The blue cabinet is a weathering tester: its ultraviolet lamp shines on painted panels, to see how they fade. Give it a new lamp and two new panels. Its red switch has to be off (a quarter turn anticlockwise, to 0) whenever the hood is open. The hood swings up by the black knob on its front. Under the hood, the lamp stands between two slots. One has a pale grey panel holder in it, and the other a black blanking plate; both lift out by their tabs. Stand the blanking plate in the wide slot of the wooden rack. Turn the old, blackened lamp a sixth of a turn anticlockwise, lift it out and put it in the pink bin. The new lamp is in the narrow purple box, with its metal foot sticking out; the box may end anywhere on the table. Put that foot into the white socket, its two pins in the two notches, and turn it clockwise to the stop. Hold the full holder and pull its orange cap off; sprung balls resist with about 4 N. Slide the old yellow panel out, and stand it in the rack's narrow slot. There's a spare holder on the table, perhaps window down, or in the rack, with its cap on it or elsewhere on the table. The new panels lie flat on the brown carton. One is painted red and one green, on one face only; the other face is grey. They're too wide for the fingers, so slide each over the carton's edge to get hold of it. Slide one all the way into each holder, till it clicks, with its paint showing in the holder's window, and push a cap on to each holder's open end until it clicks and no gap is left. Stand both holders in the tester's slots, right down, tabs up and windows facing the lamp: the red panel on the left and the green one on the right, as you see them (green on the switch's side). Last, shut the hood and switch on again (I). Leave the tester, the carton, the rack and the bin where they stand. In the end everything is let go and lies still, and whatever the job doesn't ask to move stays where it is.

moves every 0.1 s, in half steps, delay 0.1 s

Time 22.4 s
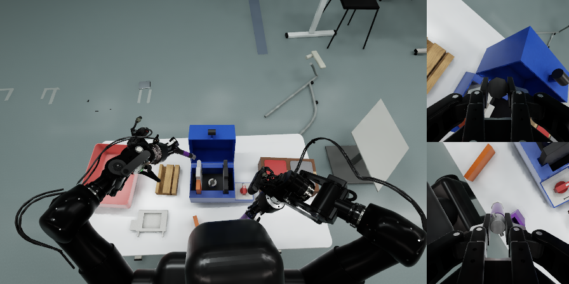C561 R529722302459591496450474418021e599637267 L458720361532581549567444549027e415640276

R468506521467544533490 L384524491491454473490
R470504521467542531490 L386526491491454473490
R472502521465542531490 L387532489492454473490
R474500522463540531490 L385532489492452475490
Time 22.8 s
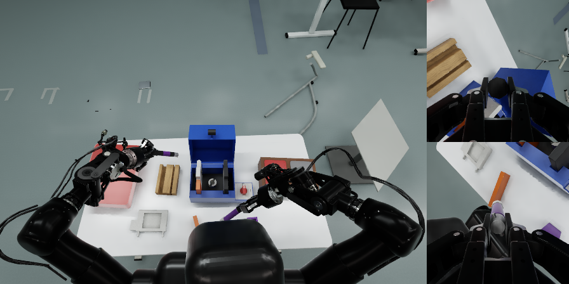C561 R522723306437577492438443446021e601641272 L435724359531578554536438570027e403644269

R478498524463540531490 L385534485492452475490
R480496524463540531490 L387534483494452475490
R482492524461538530490 L387538479494450475490
R483490527459538528490 L388538477494448475490
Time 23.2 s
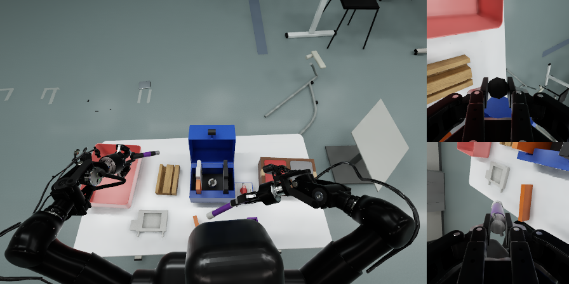C561 R518722310419558495444419483021e603646276 L413730357526575560498438578027e395650262

R485488529459536528490 L390542474494448475490
R488490525459534530490e519540514 L390548470494446477490
R491488527457534530490e523544510 L399562466494444477490
R491484529455532532490 L409572465492444475490
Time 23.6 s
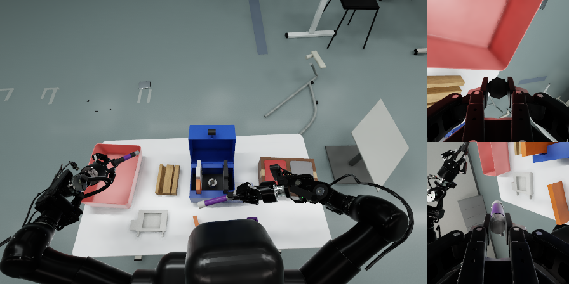C561 R515720316407538503464410522021e605652279 L392738353515573566458444571027e390655258

R493484531457532532490 L442586474494464483490
R495486534457530530490 L471592487497484494490e499538534
R497486530457528530490e512532505 L494596497496496498490e506544545
R497486528457526528490e516534502 L498596502
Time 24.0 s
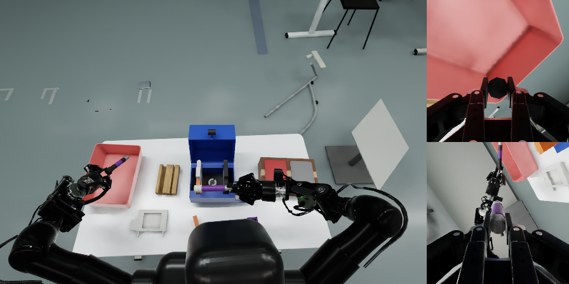C561 R514716322403518517494417556021e606658281 L382754351508573568437451560027e389662262

R500486522468520523490 L502580504
R499492514480512516490 L502564502
R499496508489506507490 L500544504
Re511512495 L502534502
